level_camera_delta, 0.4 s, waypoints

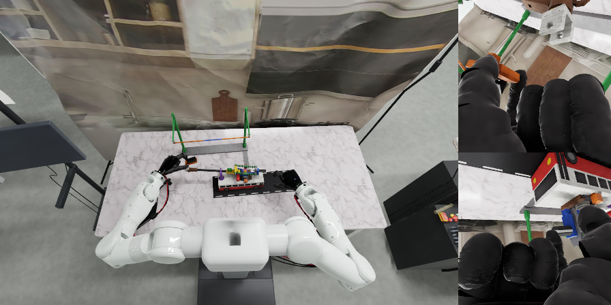R 219 1206 561, -75 66 5, 3 10 -99, 36, tips -4 -137 201, -10 -171 191, -12 -132 120, 20 -127 119, 24 -145 107. L -251 1155 648, 97 21 11, -12 3 99, 24, tips -11 141 208, -6 167 193, -15 134 118, 3 130 110, 11 131 104. Camera 1382, -2 85 52, 100 2 0

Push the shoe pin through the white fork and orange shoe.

R554536484492501496507t499501501i499499501r500500500 L445521506491498490476t500500500i500500500r500500500
